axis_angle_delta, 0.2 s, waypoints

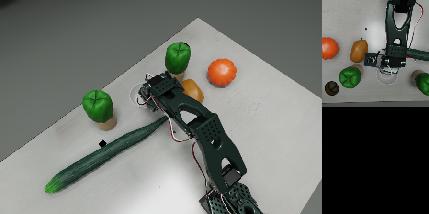R 306 -18 28, 20 0 -98, -97 15 -20, 22. Camera 74 139 553, 34 -30 -89, -64 -77 2

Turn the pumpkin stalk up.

position: -0.6 -0.6 3.2; rotation: -0.05 -0.99 -0.16 1.8; gripper: 2.3
